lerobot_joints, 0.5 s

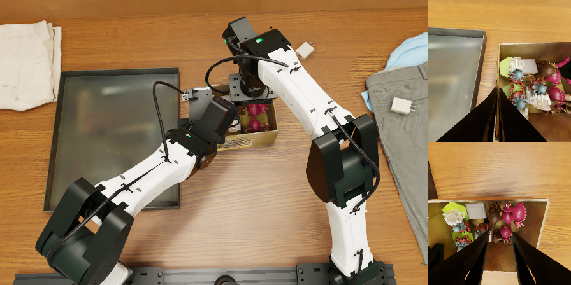R joints 25 129 115 -71 1 22, 415 -58 103, 10 1 -100, 6 -100 -1, 38. L joints -38 99 59 -18 -26 -33, 370 60 90, 65 5 -76, 6 -100 -1, 5. Camera 17 29 898, 34 0 -94, -2 -100 -1
{"right_j1.pos": 25.0, "right_j2.pos": 128.6, "right_j3.pos": 114.8, "right_j4.pos": -71.3, "right_j5.pos": 1.5, "right_j6.pos": 21.7, "right_grip.pos": 41, "left_j1.pos": -37.6, "left_j2.pos": 98.9, "left_j3.pos": 59.2, "left_j4.pos": -17.7, "left_j5.pos": -26.1, "left_j6.pos": -33.0, "left_grip.pos": 5}

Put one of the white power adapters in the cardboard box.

{"right_j1.pos": 14.4, "right_j2.pos": 117.9, "right_j3.pos": 109.1, "right_j4.pos": -72.8, "right_j5.pos": -2.3, "right_j6.pos": -3.5, "right_grip.pos": 41, "left_j1.pos": -37.6, "left_j2.pos": 98.9, "left_j3.pos": 59.2, "left_j4.pos": -17.7, "left_j5.pos": -26.1, "left_j6.pos": -33.0, "left_grip.pos": 0}
